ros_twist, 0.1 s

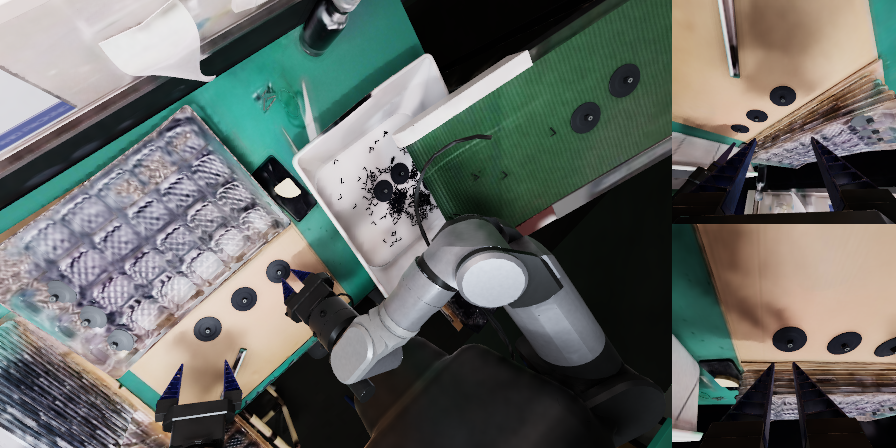R 274 43 64, 30 5 -95, -14 99 1, 27. L 262 291 126, 32 -30 -90, 68 74 0, 81. Camera 540 26 753, -32 -21 -93, -54 -76 36

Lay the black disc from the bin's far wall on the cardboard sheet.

right_twist: {linear: {x: -0.045, y: -0.016, z: 0.147}, angular: {x: -0.05, y: 0.18, z: 0.03}}
right_gripper: {position: 0.028}
left_twist: {linear: {x: 0.000, y: 0.000, z: 0.000}, angular: {x: 0.00, y: 0.00, z: 0.00}}
left_gripper: {position: 0.082}
